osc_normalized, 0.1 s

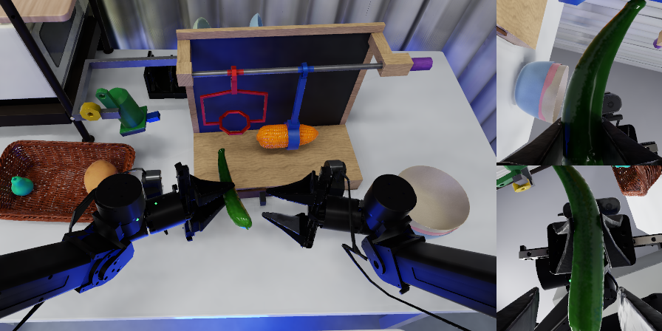R 252 -62 189, 17 99 0, -38 7 -92, 48. L 286 11 172, 41 -90 -13, 25 -3 97, 23. Camera -4 -4 699, 55 -4 -84, -3 -100 3

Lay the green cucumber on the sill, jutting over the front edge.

[0.000, 0.000, 0.000, 0.000, 0.000, 0.000, -0.13, 0.000, 0.000, 0.000, 0.000, 0.000, 0.000, 0.72]
